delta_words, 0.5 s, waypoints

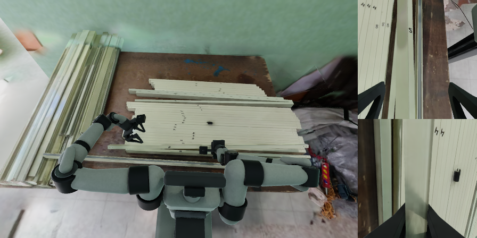R 205 1035 460, -16 81 56, 0 -57 82, 18. L -191 905 461, 64 74 -21, -3 -25 -97, 74. Camera 1185, 0 85 53, 100 0 0

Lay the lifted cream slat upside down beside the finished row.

R right 37 down 36 near 18 tipnear 16 cw 2 close 18 L left 58 down 59 near 32 tipaway 8 cw 1 tipleft 1 close 8
